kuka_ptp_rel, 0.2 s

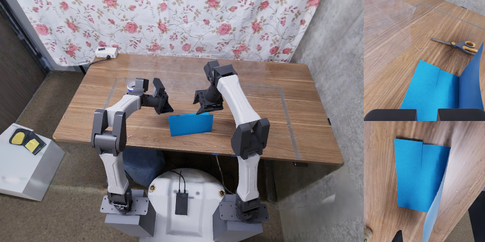R joints 19 118 124 -83 -8 94, 389 -38 198, 15 21 -97, -94 -26 -20, 53. L joints -5 111 80 -19 54 32, 436 84 109, 29 -85 -45, -89 -41 20, 0. Camera -189 -11 918, 57 4 -82, 6 -100 -1

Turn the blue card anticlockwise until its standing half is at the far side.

R: PTP_REL {A1 0.04, A2 1.36, A3 1.81, A4 -0.91, A5 -0.85, A6 1.17}
L: PTP_REL {A1 -0.50, A2 1.36, A3 0.96, A4 0.21, A5 0.68, A6 0.43}
